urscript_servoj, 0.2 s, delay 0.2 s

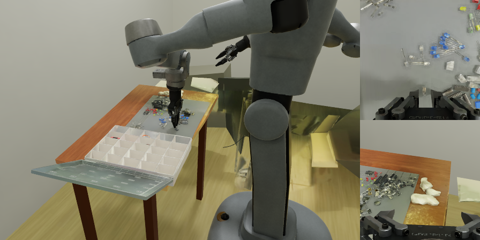R joints -121 72 72 134 20 -33 -37, 301 -351 190, 78 20 -59, 26 -97 1, 102. L joints -4 -66 77 -94 -157 10 -67, 369 11 16, 0 0 -100, 0 -100 0, 19. Camera -34 991 648, 31 -81 -50, -93 -36 0
servoj([-2.1100, 1.2536, 1.2489, 2.3447, 0.3512, -0.5692, -0.6480]) # right
rq_move(0) # right
servoj([-0.0768, -1.1534, 1.3510, -1.6408, -2.7466, 0.1768, -1.1746]) # left
rq_move(207) # left

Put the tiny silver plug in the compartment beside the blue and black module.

servoj([-0.0494, -1.1504, 1.3200, -1.6363, -2.7255, 0.1868, -1.1987]) # left
rq_move(253) # left
